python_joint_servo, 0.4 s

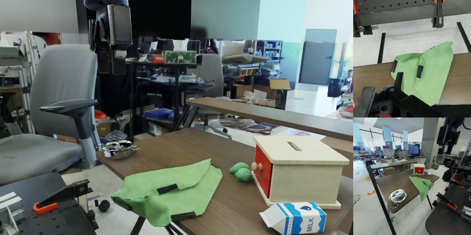R joints 3 -16 12 -145 0 128 18, 409 101 275, -3 -5 -100, 5 100 -5, 90. Camera 254 -325 309, 56 78 -26, 81 -58 0
arm.servo_j([0.051, -0.280, 0.207, -2.528, 0.006, 2.226, 0.306])
arm.gripper.move(0.090)

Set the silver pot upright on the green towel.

arm.servo_j([0.073, -0.096, 0.280, -2.426, 0.026, 2.286, 0.550])
